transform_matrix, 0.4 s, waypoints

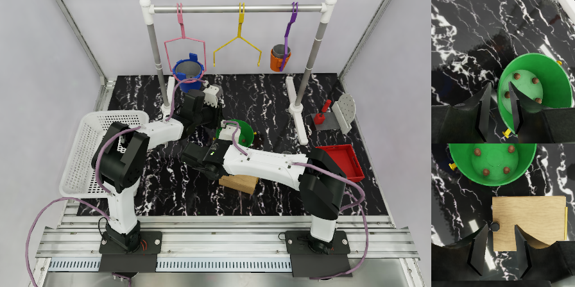R 249 -13 109, 68 -24 -69, -32 -95 2, 39. L 444 3 87, 57 -65 -50, -60 -75 29, 24. Camera -119 10 850, 51 2 -86, 0 -100 -2
right matrix: 0.663 -0.319 0.677 0.249 -0.208 -0.947 -0.243 -0.013 0.719 0.021 -0.695 0.109; gripper: 0.039
left matrix: 0.562 -0.596 0.574 0.444 -0.128 -0.748 -0.652 0.003 0.817 0.293 -0.497 0.087; gripper: 0.024

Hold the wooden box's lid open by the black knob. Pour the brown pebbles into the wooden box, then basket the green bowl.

right matrix: 0.657 -0.324 0.681 0.251 -0.222 -0.946 -0.236 -0.008 0.720 0.004 -0.693 0.091; gripper: 0.040
left matrix: 0.570 -0.588 0.574 0.437 -0.136 -0.757 -0.639 0.001 0.810 0.286 -0.512 0.060
